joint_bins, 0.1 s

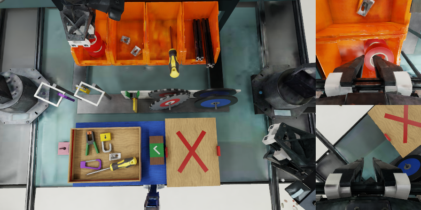R joints 49 -25 28 -1 72 0, -209 -285 241, -20 17 -96, 66 76 0, 20. L joints 26 -4 16 1 79 25, 147 173 194, 0 0 -100, -100 1 0, 17. Camera -147 -6 682, 16 -2 -99, -2 -100 2

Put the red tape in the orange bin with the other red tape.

128 128 128 128 128 128 82 128 129 130 128 124 128 0
